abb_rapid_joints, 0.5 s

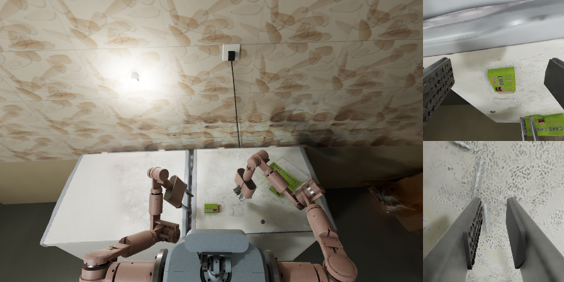R joints -25 84 38 -60 57 102 -74, 485 -151 61, -4 11 -99, 90 44 1, 21. L joints -122 -114 95 -97 -16 127 -109, 432 154 74, -8 -49 -87, 99 -15 0, 82. Camera -118 5 1244, 66 1 -75, 1 -100 -1
T_ROB_R: MoveAbsJ [-24.8,84.2,37.6,-59.9,56.7,101.8,-74.4], vmax, fine, tool0;
T_ROB_R: g_MoveTo 21.1;
T_ROB_L: MoveAbsJ [-121.8,-114.2,95.2,-97.5,-15.6,127.4,-108.9], vmax, fine, tool0;
T_ROB_L: g_MoveTo 81.7;

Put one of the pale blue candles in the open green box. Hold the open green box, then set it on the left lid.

T_ROB_R: MoveAbsJ [-25.8,81.7,36.0,-60.8,51.9,101.4,-80.2], vmax, fine, tool0;
T_ROB_R: g_MoveTo 19.3;
T_ROB_L: MoveAbsJ [-109.9,-114.4,108.5,-100.4,-21.2,107.8,-126.1], vmax, fine, tool0;
